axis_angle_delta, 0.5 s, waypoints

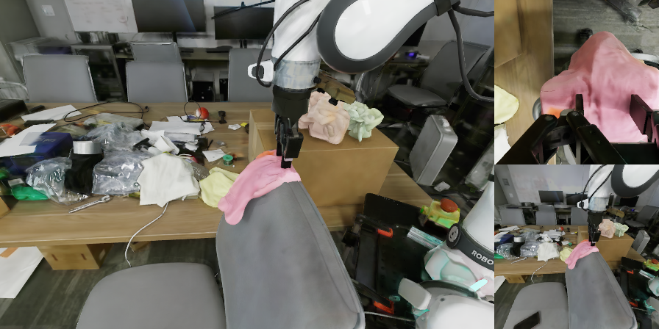R 434 60 362, -2 0 -100, -55 84 1, 50. Camera 303 507 665, 37 -73 -58, -88 -47 3

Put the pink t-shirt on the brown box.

position: 0.0 -0.1 -0.6; rotation: -0.10 -0.09 -0.99 0.2; gripper: 0.0
